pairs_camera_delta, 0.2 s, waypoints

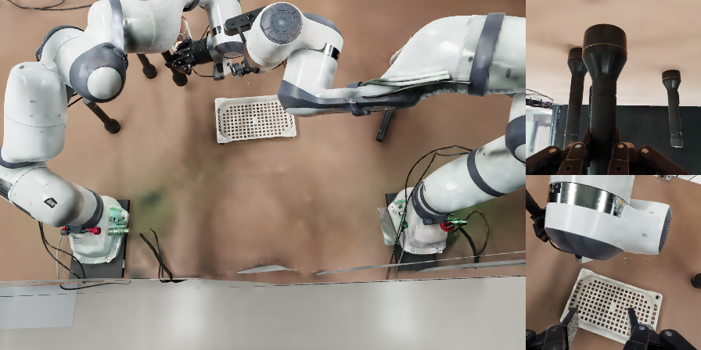R -28 -289 902, -17 -9 98, 92 -38 12, 54. L -314 -385 1121, -91 10 41, -3 96 -30, 22. Camera 1112, -1 -31 -95

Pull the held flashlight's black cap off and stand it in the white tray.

R: position x=-25 y=+10 z=+0 rotation rx=+1.2 ry=-1.1 rz=-0.7 | L: position x=+11 y=+14 z=-17 rotation rx=-0.8 ry=-1.2 rz=-15.0 grip=-21
